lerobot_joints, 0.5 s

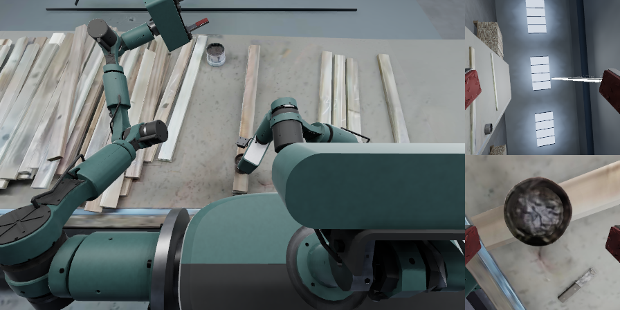R joints 157 -121 28 78 51 -112 -151, 301 53 145, 9 18 -98, 89 -45 0, 86. L joints -146 -98 72 -59 -75 75 -20, 688 202 376, 40 -90 18, -8 16 98, 80. Camera -2 105 759, 45 0 -89, 0 -100 0
{"right_j1.pos": 156.7, "right_j2.pos": -121.4, "right_j3.pos": 28.1, "right_j4.pos": 78.4, "right_j5.pos": 50.9, "right_j6.pos": -112.0, "right_j7.pos": -151.4, "right_grip.pos": 100, "left_j1.pos": -146.4, "left_j2.pos": -97.9, "left_j3.pos": 72.5, "left_j4.pos": -59.5, "left_j5.pos": -74.6, "left_j6.pos": 74.7, "left_j7.pos": -20.2, "left_grip.pos": 93}

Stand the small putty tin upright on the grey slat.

{"right_j1.pos": 159.4, "right_j2.pos": -122.7, "right_j3.pos": 36.9, "right_j4.pos": 84.1, "right_j5.pos": 51.6, "right_j6.pos": -122.6, "right_j7.pos": -150.2, "right_grip.pos": 100, "left_j1.pos": -146.4, "left_j2.pos": -98.0, "left_j3.pos": 73.0, "left_j4.pos": -59.0, "left_j5.pos": -74.3, "left_j6.pos": 74.9, "left_j7.pos": -20.2, "left_grip.pos": 93}
